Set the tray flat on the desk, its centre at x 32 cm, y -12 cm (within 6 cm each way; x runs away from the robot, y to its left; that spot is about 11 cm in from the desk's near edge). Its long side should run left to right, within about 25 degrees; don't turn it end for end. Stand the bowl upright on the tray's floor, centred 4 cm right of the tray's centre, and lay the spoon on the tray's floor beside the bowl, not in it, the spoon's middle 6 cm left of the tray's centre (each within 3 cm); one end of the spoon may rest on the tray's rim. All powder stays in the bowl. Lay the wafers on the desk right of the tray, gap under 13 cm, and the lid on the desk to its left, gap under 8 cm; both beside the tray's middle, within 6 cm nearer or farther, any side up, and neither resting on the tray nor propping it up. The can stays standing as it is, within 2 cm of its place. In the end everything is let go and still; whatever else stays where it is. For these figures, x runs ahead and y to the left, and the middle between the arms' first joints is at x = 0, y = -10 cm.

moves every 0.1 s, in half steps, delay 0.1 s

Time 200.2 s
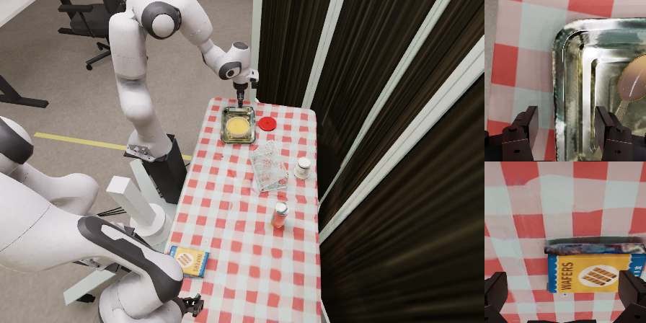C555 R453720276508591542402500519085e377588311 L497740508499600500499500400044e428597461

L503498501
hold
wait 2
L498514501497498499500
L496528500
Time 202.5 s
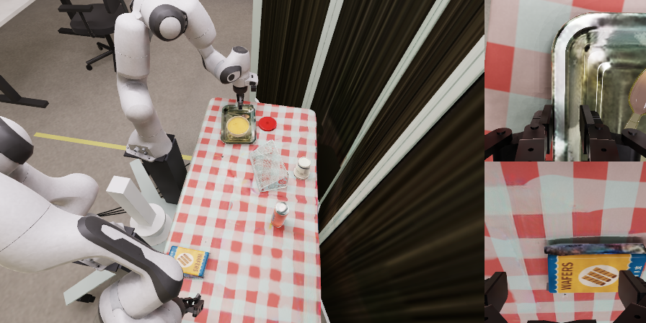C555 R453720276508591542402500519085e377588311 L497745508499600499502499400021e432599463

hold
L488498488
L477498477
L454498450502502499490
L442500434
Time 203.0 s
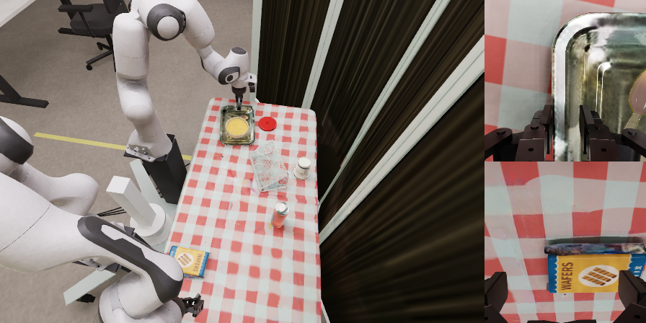C555 R453720276508591542402500519085e377588311 L493745504499600499502499400021e429597461

L437500414502504499490
L440498403500506500490
L448498393500506500490
L455498389500506500490
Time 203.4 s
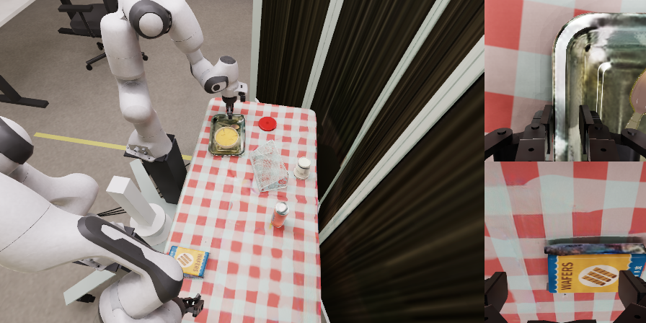C555 R453720276508591542402500519085e377588311 L480745482499600499497499400020e420592454

L466498388502506499490
L472498386502506499490
L477498383502506499490
L481500381500506500490
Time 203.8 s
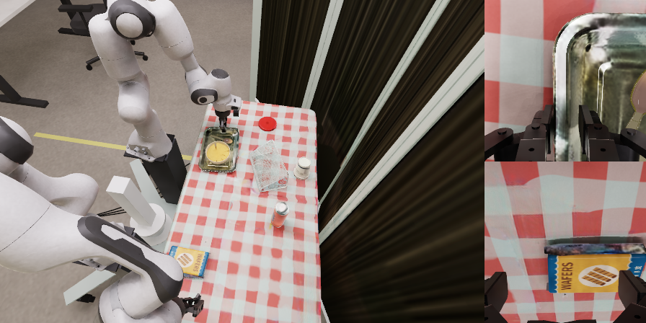C555 R453720276508591542402500519085e377588311 L475745462499600500493500400019e414590449

L485500381500506500490
L485498381499506498490
L485498381499506498490
L484498382500506500490
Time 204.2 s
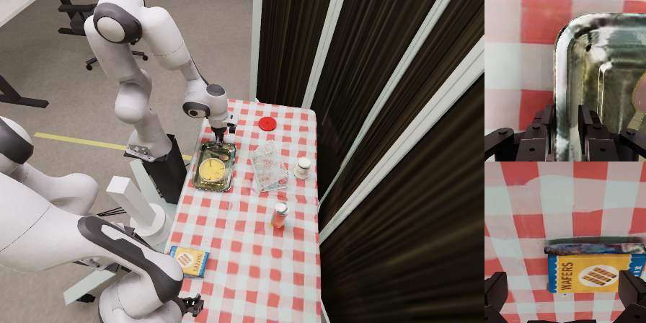C555 R453720276508591542402500519085e377588311 L472745437500600500488500401018e411589442

L484500382500506500490
L484500382
L482500383500504500490
L485500384
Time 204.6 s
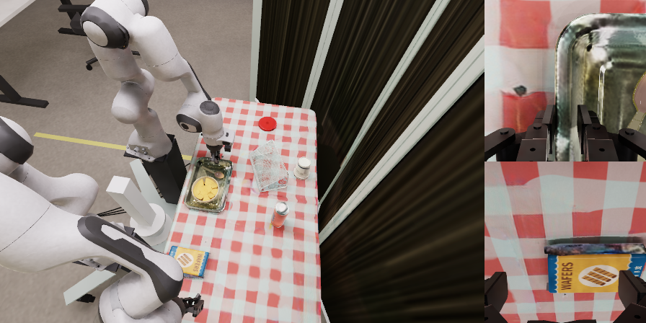C555 R453720276508591542402500519085e377588311 L469745413500600500483500401017e411589437

L487500403501502502490
L489500418
L492504451501502502490
L494508466
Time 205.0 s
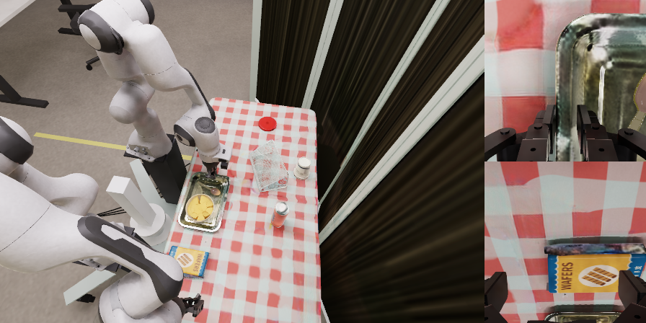C555 R453720276508591542402500519085e377588311 L466745395500600500482500402017e414590432

L497514490500500500523
L498516497500500500523
L500510500500500500523
L502502499500500500515
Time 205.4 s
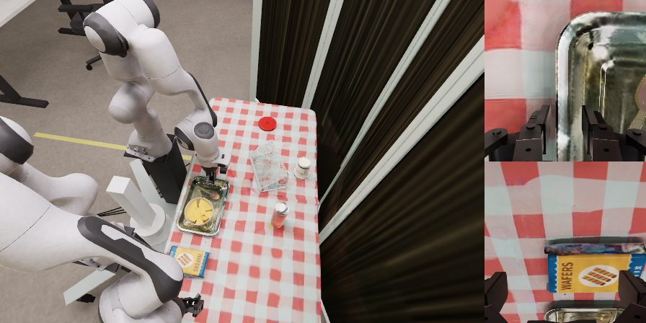C555 R453720276508591542402500519085e377588311 L466748394500600500482500402037e416591432

L502498499500500500506
hold
hold
L502480503
L504460507
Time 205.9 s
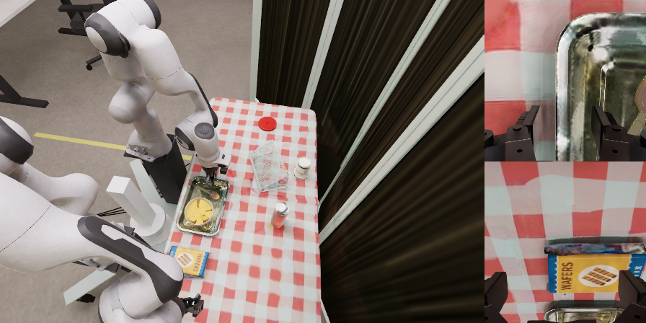C555 R453720276508591542402500519085e377588311 L466747394499600500482500402040e414591432

L522440529500512500500
L537436550500526500500
L567456586500544500540
L584476603500560500540
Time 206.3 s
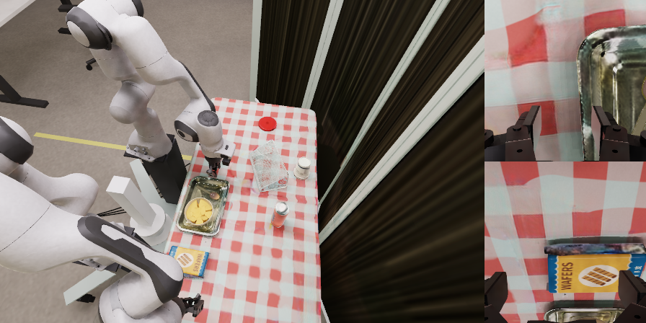C555 R453720276508591542402500519085e377588311 L476735407500600500457500410047e407588437

L592496613501570502540
L592502608501576502533
L586500598501576502524
L582500595500578500516
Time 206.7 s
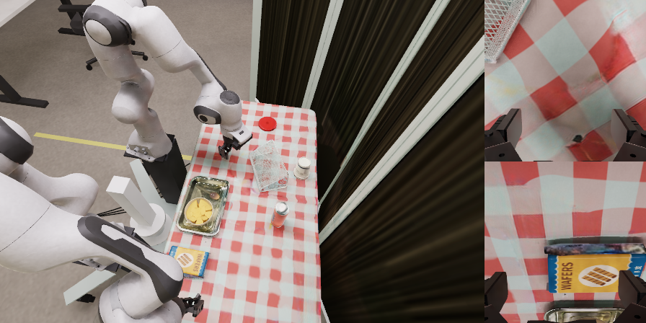C555 R453720276508591542402500519085e377588311 L494734428500600500416500446081e414590441

L579500595500578500507
L578502593500578500500
L578502593499578503500
L580502592499578503500
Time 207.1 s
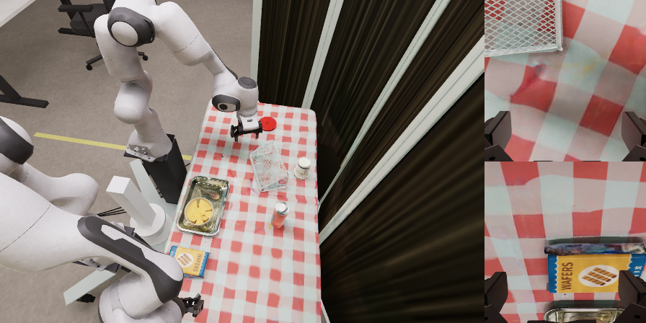C555 R453720276508591542402500519085e377588311 L508735446500600501400500495084e423593445

L581500594499578503500
L582500595500578500500
L586502602500574500500
L591504607498574501500
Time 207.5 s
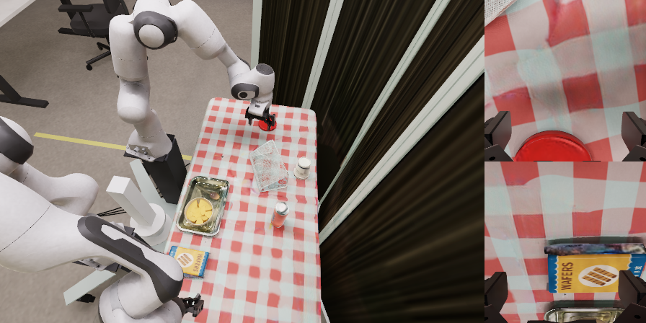C555 R453720276508591542402500519085e377588311 L525735466501600501414500551084e435599452

L586510598499562503500
L580512588498548501500
L556526560500532500500
L540538544500522500500
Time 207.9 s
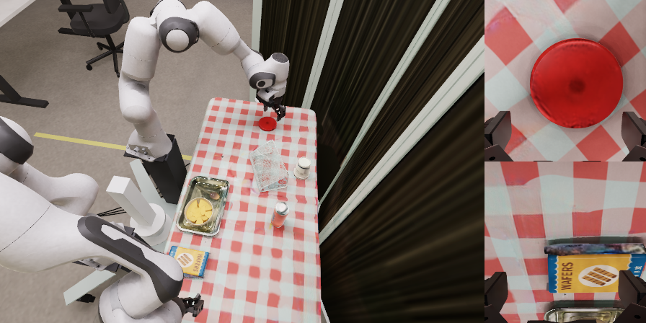C555 R453720276508591542402500519085e377588311 L540737484500600500438500579084e445608459

L519542521501512502500
L512536509
L504516502
hold
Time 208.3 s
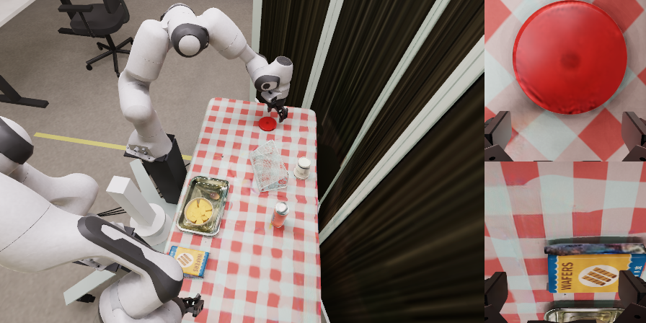C555 R453720276508591542402500519085e377588311 L543745487499600500442500582084e450613463

L501496502
hold
hold
hold
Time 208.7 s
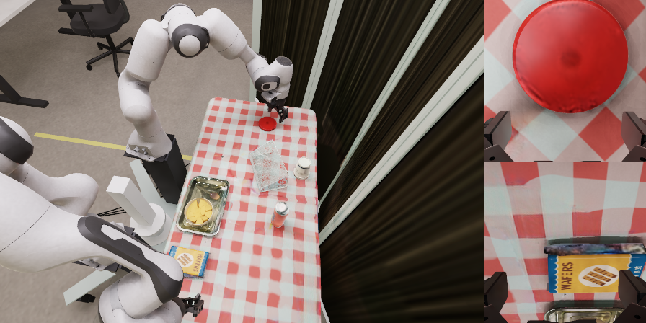C555 R453720276508591542402500519085e377588311 L543744487500600500442499582084e451614463

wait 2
L500518504
L500536507
L498546504
L495540496
L484516484
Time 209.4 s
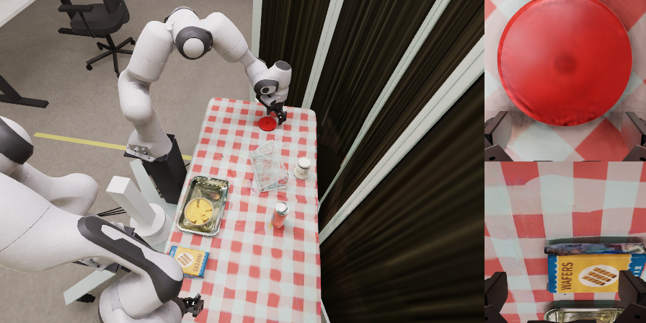C555 R453720276508591542402500519085e377588311 L542752487499600500442499582084e452615463

L472504480
L459498471499498498500
L454498465499496498500
L444500452501494497500
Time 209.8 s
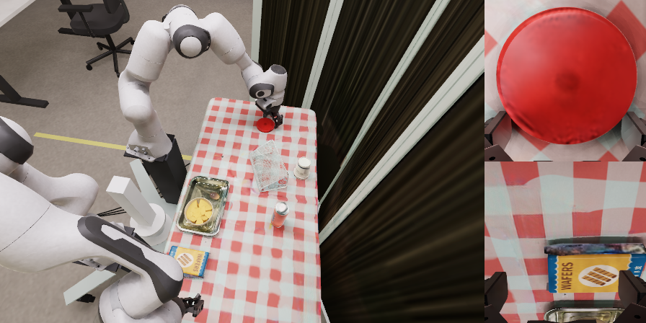C555 R453720276508591542402500519085e377588311 L535752482499600500441500581084e450613461

L435500445502492499500
L429498442502492499500
L430498448500492500500
L431498450501490497500
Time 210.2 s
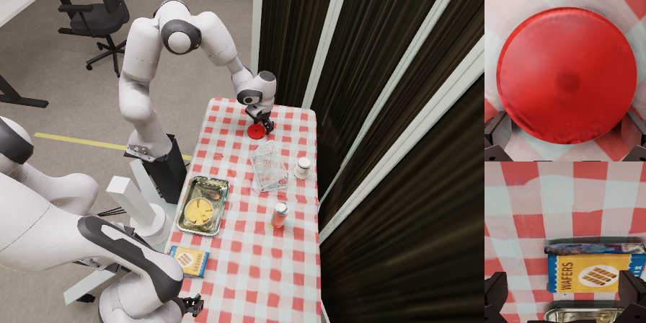C555 R453720276508591542402500519085e377588311 L521752470499600500437500577084e444606457

L430500448500488500500
L430498444502488499500
L432498447500488500500
L433498446501488497500
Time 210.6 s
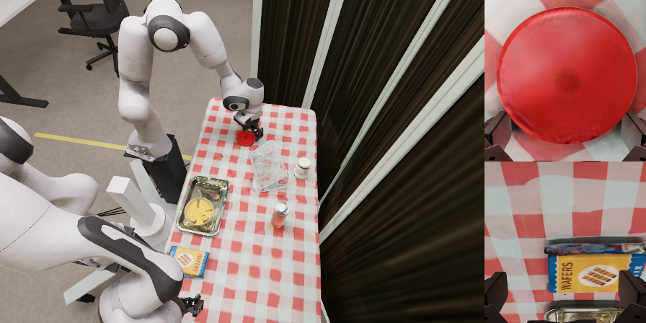C555 R453720276508591542402500519085e377588311 L507752459499600500430499572084e438601452

L432500445499488498500
L437498440501490497500
L438498439500490500500
L442498437502490499500
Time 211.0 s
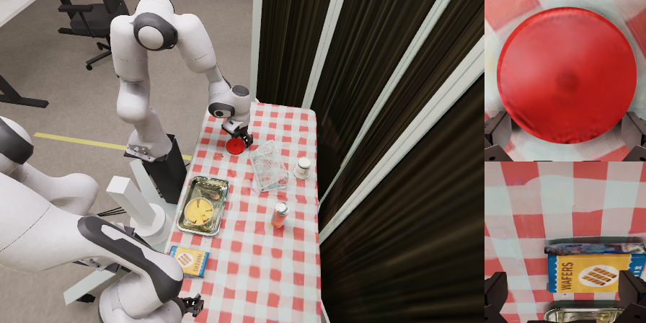C555 R453720276508591542402500519085e377588311 L492752445499600500424499565084e431596446

L444500438502488499500
L447500434501490497500
L449498433499492498500
L460498436499494498500
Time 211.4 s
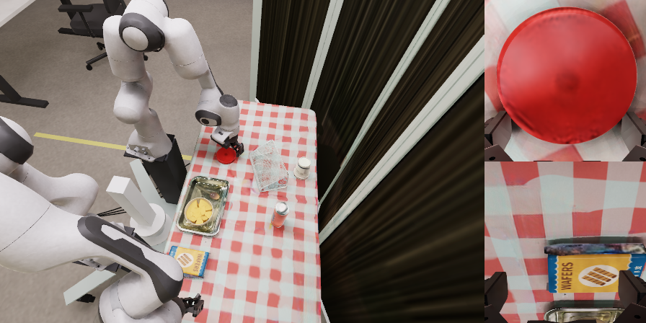C555 R453720276508591542402500519085e377588311 L481752432500600500420500560084e427594441

L467498440500494500500
L481500460
L488500477
L497498495
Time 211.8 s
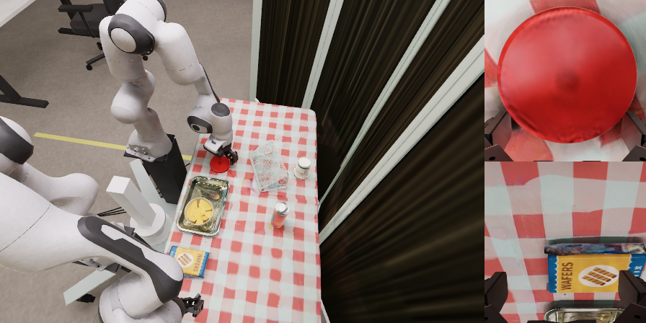C555 R453720276508591542402500519085e377588311 L478752424499600500419499559084e425593438

hold
hold
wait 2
L503484505
L507468512
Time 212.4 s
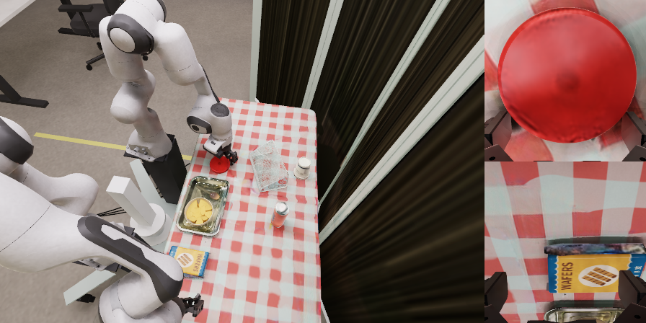C555 R453720276508591542402500519085e377588311 L478752424500600500419500559084e421592439

L512432528
L515412540
L515388549
L514382555
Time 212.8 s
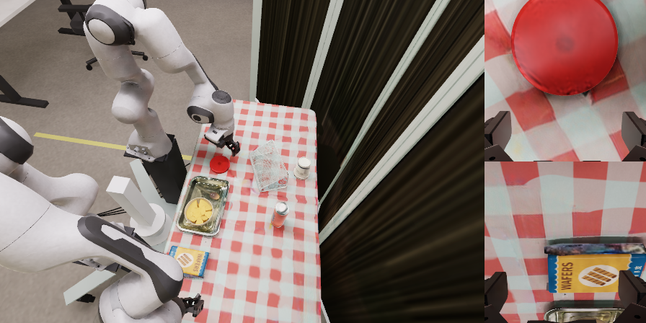C555 R453720276508591542402500519085e377588311 L481735431500600501419500558084e405588442

L512394548
L510412541
L507450524
L505468516
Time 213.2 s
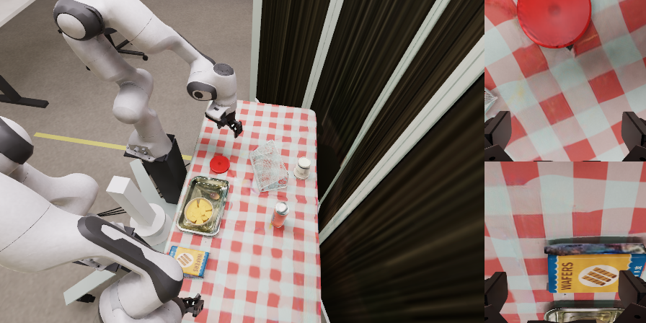C555 R453720276508591542402500519085e377588311 L483716440500600500419500558084e386587445

L502488508
L500496504
hold
hold
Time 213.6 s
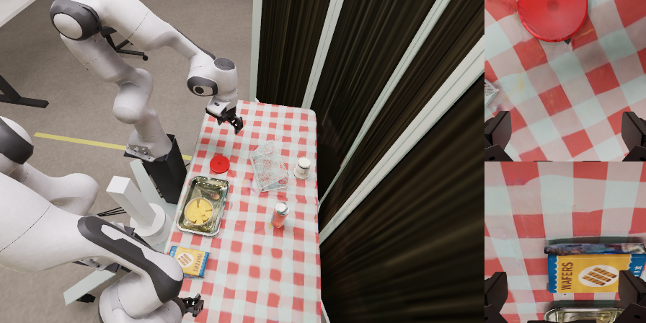C555 R453720276508591542402500519085e377588311 L483714440500600500419500558084e384587445

hold
hold
hold
hold
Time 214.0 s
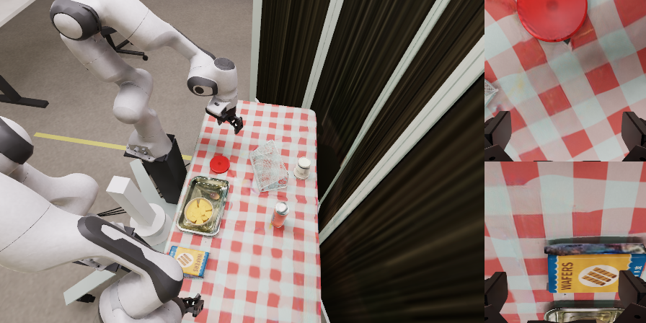C555 R453720276508591542402500519085e377588311 L483715440500600500419500559084e384587445

hold
hold
hold
hold
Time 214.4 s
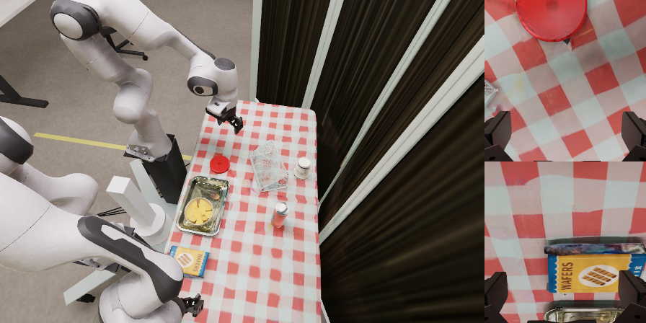C555 R453720276508591542402500519085e377588311 L484715440500600500419500559084e385587445

hold
hold
hold
hold
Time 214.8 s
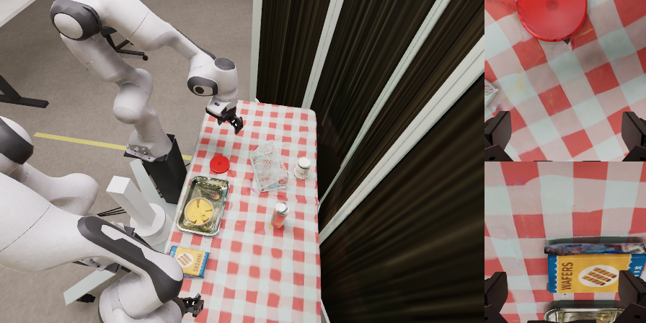C555 R453720276508591542402500519085e377588311 L484715440500600500419500559084e385587445

done
